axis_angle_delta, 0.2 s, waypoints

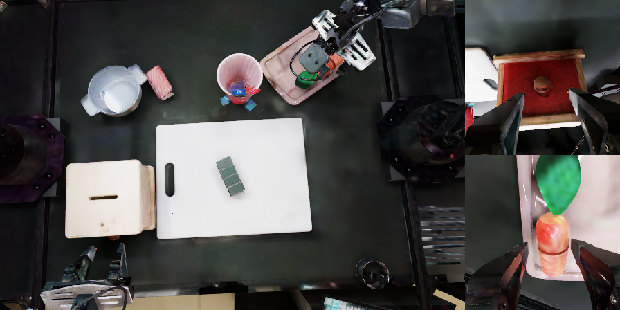R 194 -270 40, -2 -2 -100, 80 60 -3, 47. L -212 240 86, 58 2 -82, -2 100 1, 48. Camera -134 -23 712, 17 0 -99, -5 -100 -1

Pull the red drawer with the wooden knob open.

right position: 0.4 0.3 4.1; rotation: 0.73 -0.62 -0.28 0.8; gripper: 4.7
left position: 1.6 -0.3 -1.8; rotation: -0.49 0.22 0.84 0.6; gripper: 4.8
